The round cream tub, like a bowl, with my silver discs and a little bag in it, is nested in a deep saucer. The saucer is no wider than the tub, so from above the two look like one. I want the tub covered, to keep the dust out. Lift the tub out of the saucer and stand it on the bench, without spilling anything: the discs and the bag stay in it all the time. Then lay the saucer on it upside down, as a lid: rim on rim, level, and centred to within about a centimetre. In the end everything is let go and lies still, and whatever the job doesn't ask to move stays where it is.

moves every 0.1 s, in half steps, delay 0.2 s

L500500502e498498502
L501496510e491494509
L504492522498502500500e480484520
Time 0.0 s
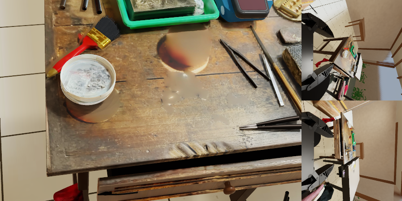C555 R628620254486527595599501514094e598659161 L417620307559528576579498439095e393646195

L507492532e468476529
L509490541494504499500e463470539
L514490549492506499500e456462550
L517490559492506501500e455454558
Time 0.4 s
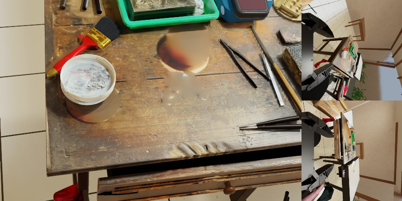C555 R628620254486527595599501514094e598659161 L418618314560529575579497438095e388641201

L524492566490504503500e456448568
L534496571486504503500e459442580
L544500575484506503500e463436589
L551508578482506505500e470430597
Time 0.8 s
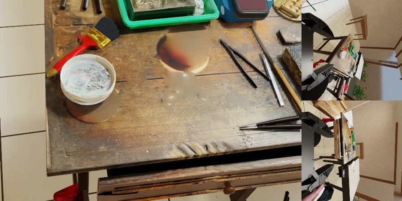C555 R628620254486527595599501514094e598659161 L423616327562535571577494436095e379631215

L559516579481504510500e481428604
L567522579479504512500e491426611
L576530574479504514500e506424614
L582538569477504516500e520426617
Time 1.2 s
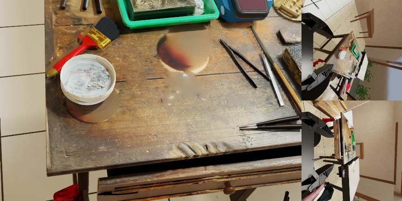C555 R628620254486527595599501514094e598659161 L435617344561547564575490435095e375617236

L588548563476504520500e534428620
L589552557478502524500e548432616
L592558546480502526500e559438609
L592562538482502528500e571446604
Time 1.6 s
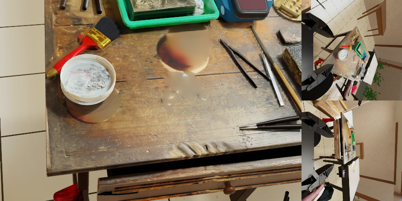C555 R628620254486527595599501514094e598659161 L453625357554564554576491435095e381602260

L589564531482502528500e580452598
L586562521484504529500e588458589
L581562513487504531500e591466579
L577558506490502529500e592474569
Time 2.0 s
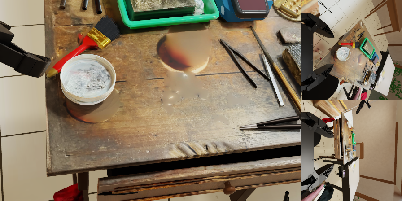C555 R628620254486527595599501514094e598659161 L472637364540580545575499434095e397591280

L570554502492502527500e591480557
L564550497494504527500e588484549
L558544493496504524500e584488539
L549538492496504522500e575492530
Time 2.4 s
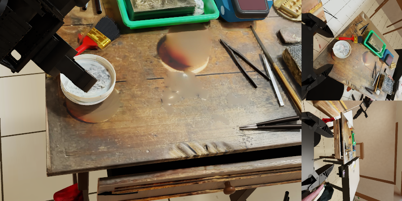C555 R628620254486527595599501514094e598659161 L488647365524588540573511433095e415586292

L540532493498502518500e566496523
L532524493499502514500e550498516
L522518494499502510500e537500511
L514512497499502506500e523500506
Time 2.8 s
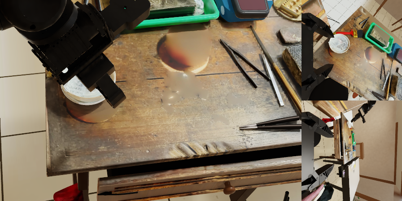C555 R628620254486527595599501514094e598659161 L497654363513591538570519431095e428585297

L504508500e510502503
hold
hold
hold
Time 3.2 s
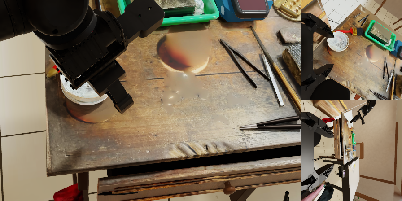C555 R628620254486527595599501514094e598659161 L498655363511592538569521430095e431585299

hold
L502510504500500500470
L505520510500500500470
L505524510500500500474
L505526510500500500460
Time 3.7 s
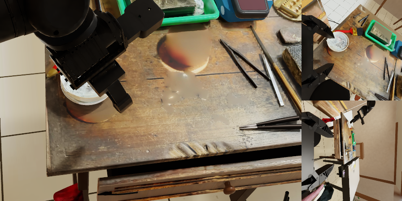C555 R628620254486527595599501514094e598659161 L499657364511592538568521430077e432586299

L505526510500500500469
L505528508498500500467
L505526508498500498481
L502516506500498500489
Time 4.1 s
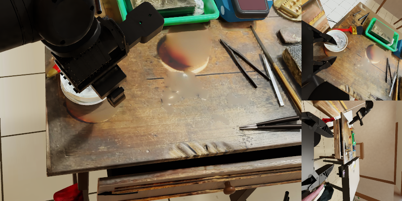C555 R628620254486527595599501514094e598659161 L499662366510592538568521430036e433588300

L500514504500498500494
L502518506
L500516504
L500508500500500500476
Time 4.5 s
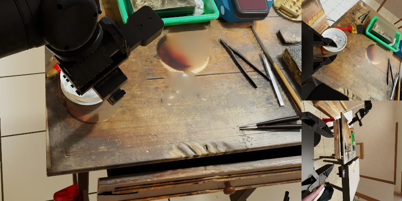C555 R628620254486527595599501514094e598659161 L500665367511592538569521431024e434590301

L500502500500500500476
L500502500500500500485
L500500500500500500495
L500500500500500500495
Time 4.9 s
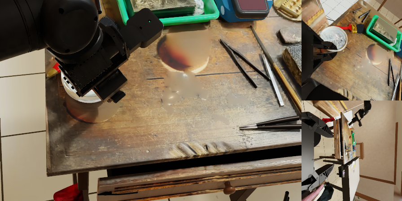C555 R628620254486527595599501514094e598659161 L500666367511592538569521431006e434590301

L500500500500500500495
L500488500
L500474500
L500454502
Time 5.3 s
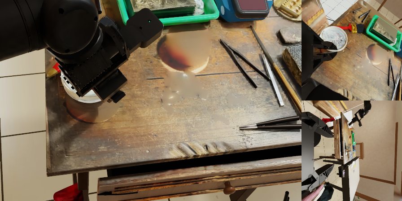C555 R628620254486527595599501514094e598659161 L500666367510592538569521431006e435590301

L502444502
L504460502
L502484502e504482496
Le504488498
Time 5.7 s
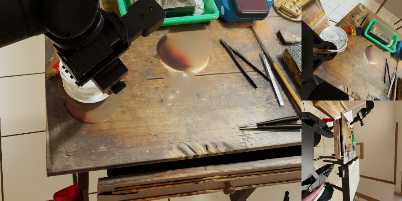C555 R628620254486527595599501514094e598659161 L500657367511592538569521431006e435586300

hold
hold
hold
hold
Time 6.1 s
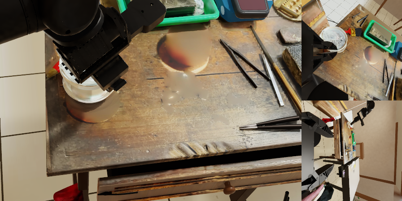C555 R628620254486527595599501514094e598659161 L500657367511592538569521431006e435585299

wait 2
L510500495500510500495
L517500491500518500495
L523498486500524500495
L525500484500526500495
L525502482498526500495
L525502484498528500495
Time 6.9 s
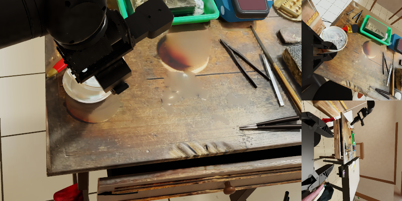C555 R628620254486527595599501514094e598659161 L504657365517592536557521420006e436584299

L515500491500516500495e500486496
L517500491502516500495e499484494
L517502491502522502495
L513502489500516500495
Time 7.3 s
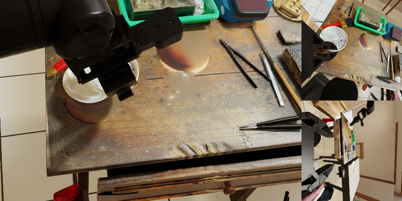C555 R628620254486527595599501514094e598659161 L509657363522592533544521412006e435583299

L513502491500516500495
L519502490500524500495
L513502491500516500495
L513502491500516502495
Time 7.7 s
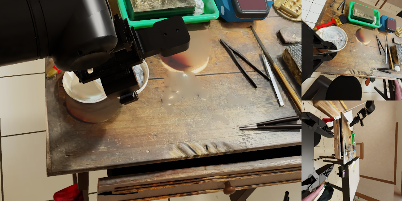C555 R628620254486527595599501514094e598659161 L513658360527592529529520407006e435582298

L519504488500524500495
L515504491502516500495
L511504491500516500495
L519504488500524500495
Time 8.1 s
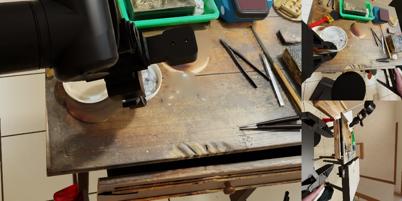C555 R628620254486527595599501514094e598659161 L516658358530592525517521404006e435581298

L513504493500516500495
L513506491500516502495
L519506490502522500495
L513506491500516500495
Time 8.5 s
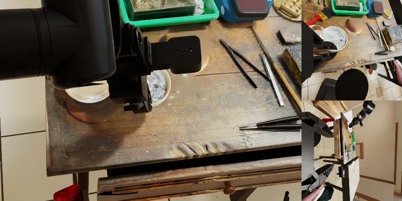C555 R628620254486527595599501514094e598659161 L520659356534592520503520402006e435581298

L511508491500514500495
L519510490500522500495
L513510491500516500495
L509514493500512500495
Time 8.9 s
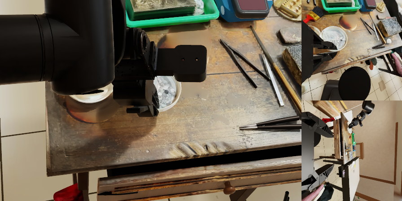C555 R628620254486527595599501514094e598659161 L524660353537592515488521403005e435581298

L515516491500518500495
L519520488500522502495
L513516493500516502495
L511516493500516500495
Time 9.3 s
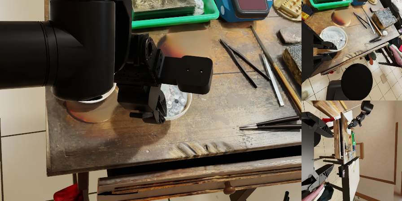C555 R628620254486527595599501514094e598659161 L527662351538592511476521405005e437583299

L513520493500518500495
L508516495498510500495
L502512500
L498512504
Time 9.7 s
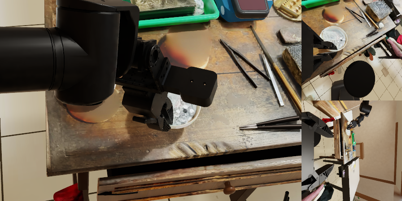C555 R628620254486527595599501514094e598659161 L530665349539592506466521408005e438584300

L498512502
L498508504
L500504504502500500517
L500504504500500500517
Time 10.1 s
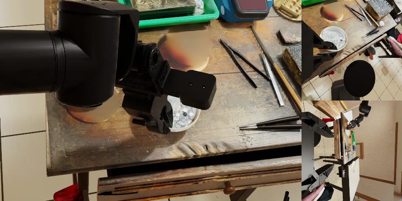C555 R628620254486527595599501514094e598659161 L530667349539592506466520408005e438585300

L500504500500500500514
L498504502500498500506
hold
hold
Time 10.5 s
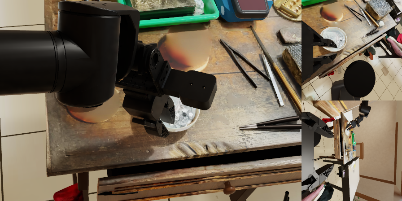C555 R628620254486527595599501514094e598659161 L530667350539592506466521408021e438585300

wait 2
L492486501
L488470499
L490446499
L494432499
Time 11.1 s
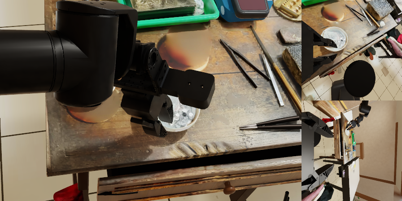C555 R628620254486527595599501514094e598659161 L528665350539592506466521408021e437584300

L500452500
L502482500
hold
hold
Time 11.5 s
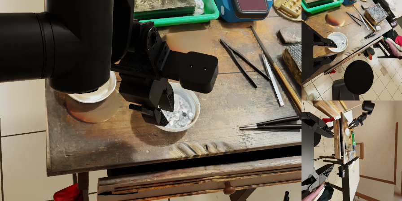C555 R628620254486527595599501514094e598659161 L528656350539592507466521408021e435580298

hold
L486504505502498502500e494500499
L455516518511492507500e475500494
L412532531523484514500e453500488
L384536532530482518500e436502483
L370532529534482519500e428506478
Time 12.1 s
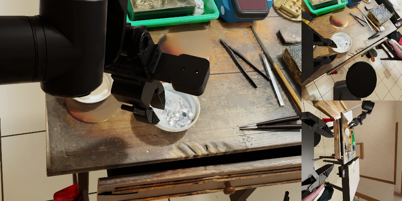C555 R628620254486527595599501514094e598659161 L518660354533593517471528408021e430580296

L372522525536484519500e428508474
L389510513533488515500e436510473
L416500505527492512500e448510476
L450498500517496507500e469506485
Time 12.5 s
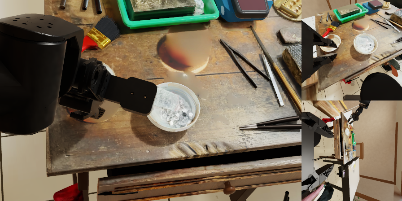C555 R628620254486527595599501514094e598659161 L492664360518588544478548415021e418582292

L484500497506500501500e488502495
hold
hold
hold
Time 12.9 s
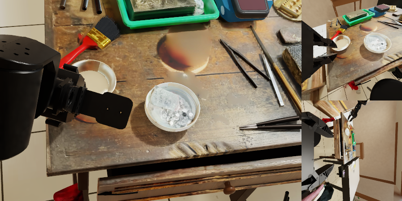C555 R628620254486527595599501514094e598659161 L486664360514585551478553418021e412583290

hold
L503510508
L507520513
L505526514
L505522510
L503520510
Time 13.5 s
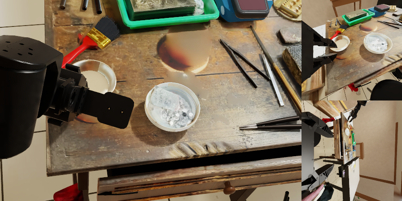C555 R628620254486527595599501514094e598659161 L487667362515585551477553418021e413584291

L503520512
L503518510
L501514506
L501510506
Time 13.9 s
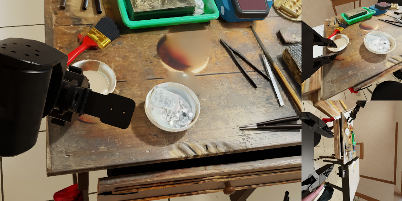C555 R628620254486527595599501514094e598659161 L487670364515585551477553418021e415585292

L500508504500498502478
L500504502500498502478
L502502500500500500486
L502500500500500500495
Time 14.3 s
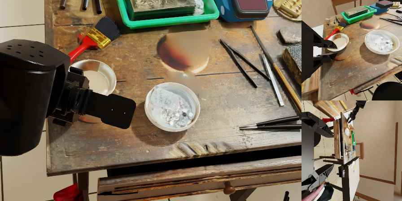C555 R628620254486527595599501514094e598659161 L487671364514585551477553418006e416586293

L500500500500500500495
L500500500500500500495
L502492500
L502482500
L502464502
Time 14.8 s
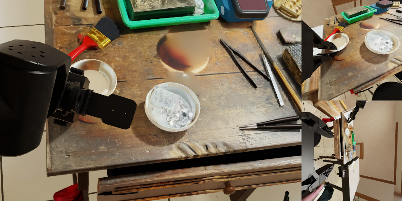C555 R628620254486527595599501514094e598659161 L487671364514585551477553418006e416585293

L502450502
L500464504
L500486502
hold
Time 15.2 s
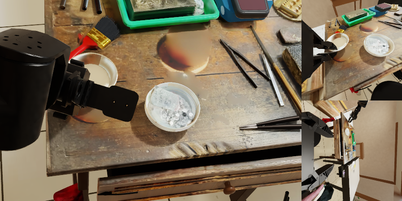C555 R628620254486527595599501514094e598659161 L487664365514585551477553418006e415583292

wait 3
L515486491514506495495
L528472480525512490495
L538468469527516490495
L538468469529516490495
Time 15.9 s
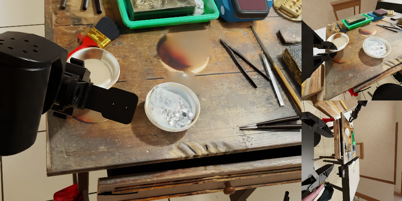C555 R628620254486527595599501514094e598659161 L490661363519579558476561425006e413583290

L538468469529516490495
L536472469527516488495
L536472469527516488495
L535474467527516488495
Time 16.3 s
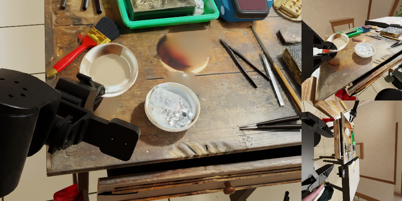C555 R628620254486527595599501514094e598659161 L497653358532562572475578443006e408586288

L537472467527516486495
L534474469525514484495
L534476469525514484495
L534476469525516484495
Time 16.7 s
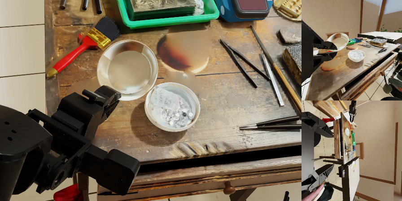C555 R628620254486527595599501514094e598659161 L505646352546542578479591464006e404590287

L533478467523516484495
L532478469523514482495
L533478467523514482495
L531480467523514482495
